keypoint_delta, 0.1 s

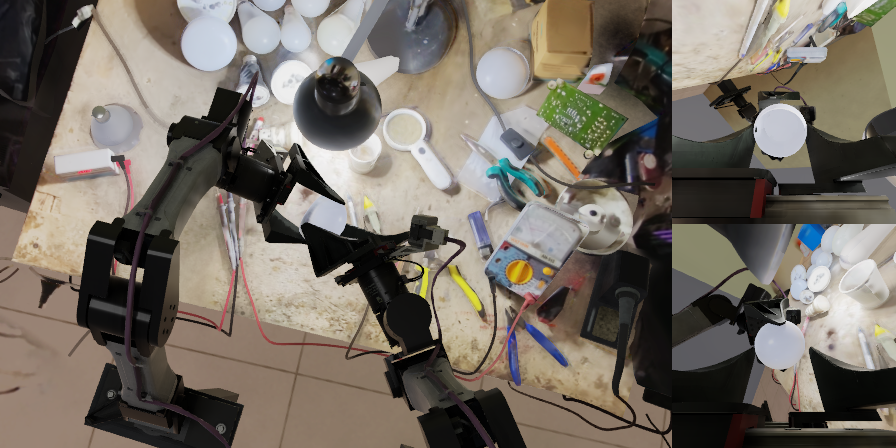R -10 1010 210, -45 2 89, 47 85 22, 86. L -16 1011 223, 86 45 -26, 48 -51 71, 72. Camera 1154, 0 98 21, 100 0 0

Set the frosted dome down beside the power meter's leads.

R516498471498494497501501501 L500500500496505493504495507
